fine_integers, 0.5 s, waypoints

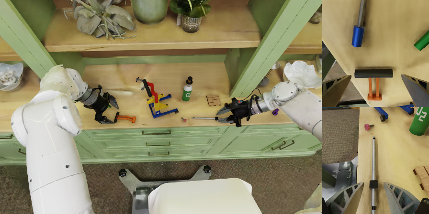R 463 -260 20, 7 69 -72, 99 -11 -1, 35. L 500 264 27, -8 -44 -90, 98 -20 1, 79. Camera 85 53 809, 50 -2 -87, -5 -100 0
46266,-26020,1984,-18857,-16816,-7498,3464,49983,26424,2664,21706,17662,-4952,7933

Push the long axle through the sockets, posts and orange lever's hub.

46303,-25335,1324,-18779,-16875,-7474,0,49629,26351,1595,21758,17729,-4962,3914
